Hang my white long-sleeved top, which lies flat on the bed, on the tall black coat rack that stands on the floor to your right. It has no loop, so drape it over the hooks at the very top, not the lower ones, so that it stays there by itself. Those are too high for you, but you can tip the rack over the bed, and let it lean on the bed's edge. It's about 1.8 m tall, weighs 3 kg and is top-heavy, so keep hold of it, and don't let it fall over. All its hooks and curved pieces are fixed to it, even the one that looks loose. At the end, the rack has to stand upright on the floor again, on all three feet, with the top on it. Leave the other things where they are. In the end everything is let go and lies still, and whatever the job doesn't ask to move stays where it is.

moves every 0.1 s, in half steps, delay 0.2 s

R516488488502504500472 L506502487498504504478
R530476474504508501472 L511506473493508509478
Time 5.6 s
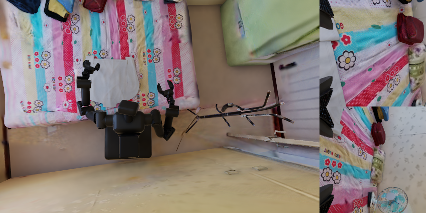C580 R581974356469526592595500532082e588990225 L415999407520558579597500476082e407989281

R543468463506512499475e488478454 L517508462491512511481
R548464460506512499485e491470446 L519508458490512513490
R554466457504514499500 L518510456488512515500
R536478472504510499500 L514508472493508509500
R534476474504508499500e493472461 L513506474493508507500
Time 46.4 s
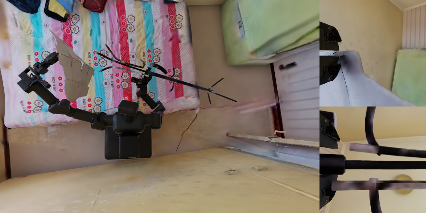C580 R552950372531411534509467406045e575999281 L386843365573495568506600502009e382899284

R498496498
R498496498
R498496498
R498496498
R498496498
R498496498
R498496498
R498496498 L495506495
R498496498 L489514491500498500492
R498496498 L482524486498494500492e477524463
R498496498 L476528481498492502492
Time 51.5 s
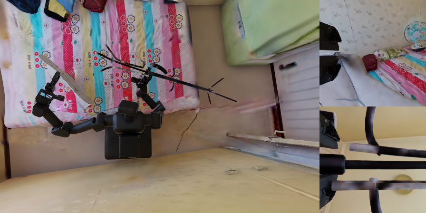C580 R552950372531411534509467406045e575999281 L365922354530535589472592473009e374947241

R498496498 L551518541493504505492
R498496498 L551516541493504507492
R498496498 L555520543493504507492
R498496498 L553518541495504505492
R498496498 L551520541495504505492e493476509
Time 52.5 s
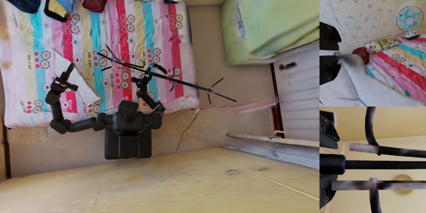C580 R552950372531411534509467406045e575999281 L388930374529546584463586466009e372940247

R498496498 L549524539493504505492
R498496498 L551526543493502507492
R498496498 L551524539495504507492
R498496498 L548530536495502507492
R498496498 L547534540493502507492
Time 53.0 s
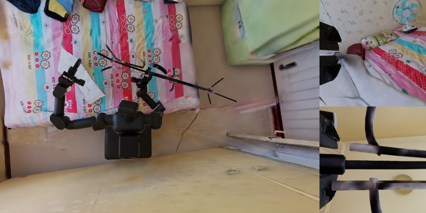C580 R552950372531411534509467406045e575999281 L401935384528551581458583463009e371934255

R498496498 L548534534493502505492
R498496498 L542538534495502505492
R498496498 L542546536495502505492
R498496498 L540544531495502505492
R498496498 L539548529495502505492
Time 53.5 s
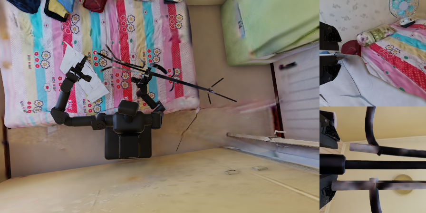C580 R552950372531411534509467406045e575999281 L411943393526556579454579460009e371928264

R498496498 L538552531495500505492
R498496498 L537550527495500505492
R498496498 L535554525495502505492
R498496498 L535558527495502505492
R498496498 L531556524495500505492
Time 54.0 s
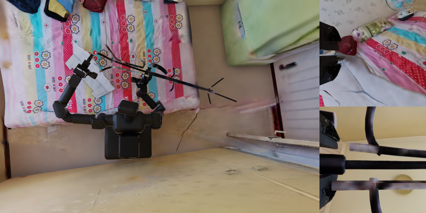C580 R552950372531411534509467406045e575999281 L421954401524559577450576457009e372924273

R498496498 L531556526495500505492
R498496498 L533558528495500505492e516508548
R498496498 L529554526495500505492e514512544
R498496498 L531554526496500503492
R498496498 L533556528496500503492
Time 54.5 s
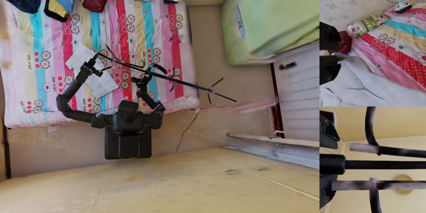C580 R552950372531411534509467406045e575999281 L429967408522563575447572455009e376923284

R498496498 L531552526496500503492
R498496498 L527556524495500505492
R498496498 L529560526497500506492
R498496498 L527556524
R498496498 L523560521496500503492
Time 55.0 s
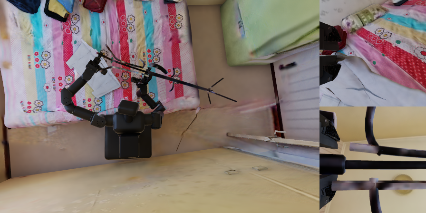C580 R552950372531411534509467406045e575999281 L437980415520566573445569453009e381924295

R498496498 L520578517491500505492
R498496498 L515584510491498507492
R498496498 L515584506491500505492
R498496498 L523574513496500503492
R498496498 L517570512496500503492
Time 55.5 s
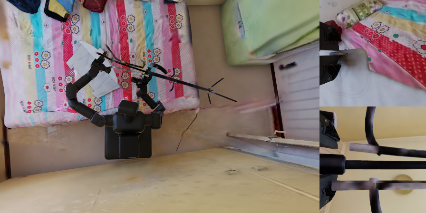C580 R552950372531411534509467406045e575999281 L443993421518568572443566451009e388927305

R498496498 L515578508493500505492e527536528
R498496498 L511588505493500505492e529542526
R498496498 L512584504493500505492
R498496498 L513572510495500505500
R498496498 L516570514
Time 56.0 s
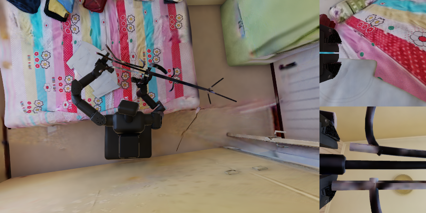C580 R552950372531411534509467406045e575999281 L448999425516570570441564450001e394934312

R498496498 L515568510496500503500
R498496498 L500500500500500500500
R498496498 L500500500500500500500
R498496498 L498504504
R498496498 L502516498
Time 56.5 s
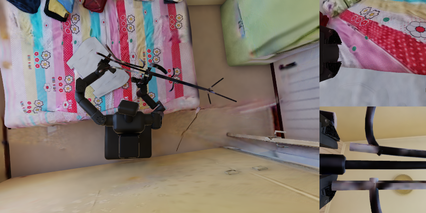C580 R552950372531411534509467406045e575999281 L451999427515571569440562449000e400938316

R498496498 L498508498
R498496498 L498506498
R498496498 L498506498
R498496498 L498506498
R498496498 L500504498
R498496498
R498496498
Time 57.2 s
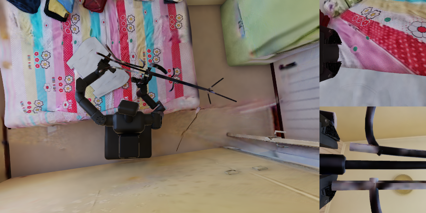C580 R552950372531411534509467406045e575999281 L451999428515571569440562449000e400938316

R498496498
R498496498
R498496498 L486502486498500504540
R498496498 L472504470493500507540
R498496498 L453502458491498509540
R498496498 L448498453491500511535
R498496498 L453500458493500511523
R498496498 L455500458493500511513
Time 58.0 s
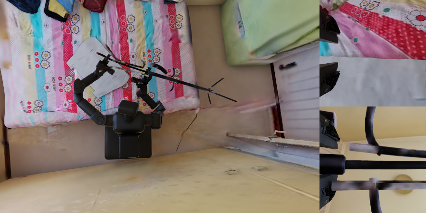C580 R552950372531411534509467406045e575999281 L445999421511575565437556445042e396937313

R498496498 L452500451491500511505
R498496498 L451500455491498511500
R498496498 L453500456493498511500
R498496498 L454500452493500511500
R498496498 L453502456491500509500
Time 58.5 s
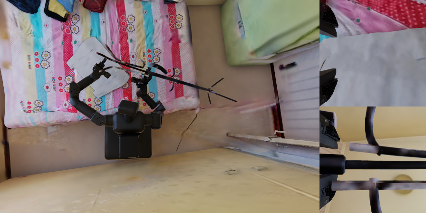C580 R552950372531411534509467406045e575999281 L433999409502581558433544441059e389933306

R498496498 L453500456491500511500
R498496498 L450500453491500511500
R498496498 L455502456493500509500e476502465
R498496498 L453500456493498511500e477504463
R498496498 L454502450491500511500
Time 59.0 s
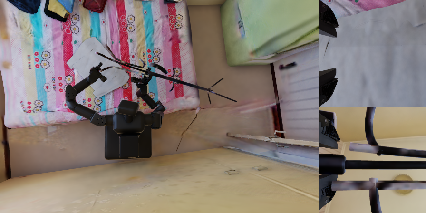C580 R552950372531411534509467406045e575999281 L421999396494586551429532437059e383931299

R498496498 L457502454491500509500
R498496498 L453500456491498511500
R498496498 L452500453491500511500
R498496498 L455502456493500509500
R498496498 L453502456493500511500
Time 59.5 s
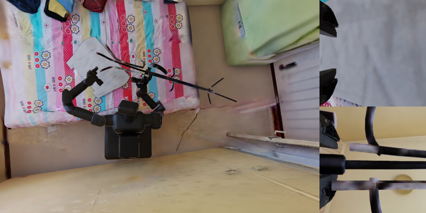C580 R552950372531411534509467406045e575999281 L409999384485589543427519435059e378932290

R498496498 L455502454491500511500
R498496498 L457502458491498509500
R498496498 L475498477495500505500
R498496498 L480498481497500506500
R498496498 L478498479497500506500
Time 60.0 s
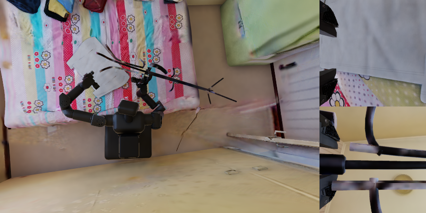C580 R552950372531411534509467406045e575999281 L398999373477591536426508433059e375932282

R498496498 L479500477496500503500
R498496498 L482500484496500503500
R498496498 L485498488
R498496498 L487498490499500504500
R498496498 L487498490
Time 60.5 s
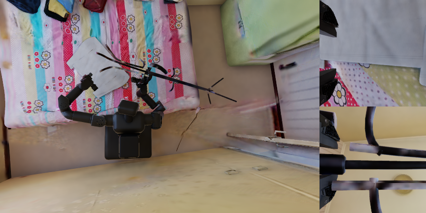C580 R552950372531411534509467406045e575999281 L393999368474591532426503433059e374932279

R498496498 L491498491498500502500
R498496498 L489498489
R498496498 L491498493498500502500
R498496498 L492498497
R498496498 L498498502
